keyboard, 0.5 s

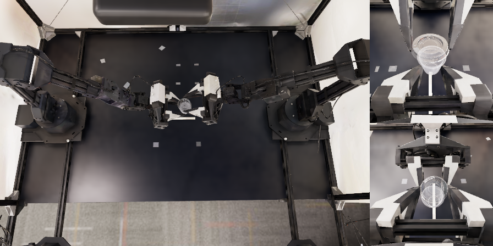R 7 809 314, -88 48 -1, -1 0 100, 44. L -7 863 312, 89 46 1, 1 0 -100, 30. Camera 975, 0 96 29, 100 0 0

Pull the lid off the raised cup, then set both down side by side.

R> d30 r26 q1 j5 x44 L> f1 s2 x30
